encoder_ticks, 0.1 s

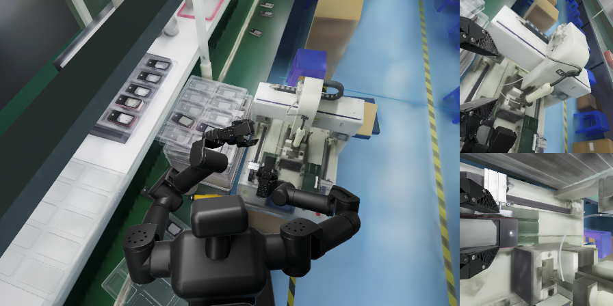R joints -46 -59 84 -117 -97 -8 -71, 475 -259 120, 67 -23 -71, -32 -95 1, 53. L joints -56 1 -48 -113 -34 72 -69, 511 -159 431, 45 -69 -57, -87 -19 -45, 67. Camera -118 -38 1350, 50 -1 -87, -5 -100 -1
1520,1376,2999,715,948,1954,1240,53,1414,2063,1498,768,1667,2866,1262,67

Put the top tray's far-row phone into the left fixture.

1519,1375,2998,716,948,1953,1241,40,1255,2054,1459,928,1862,2856,1319,67
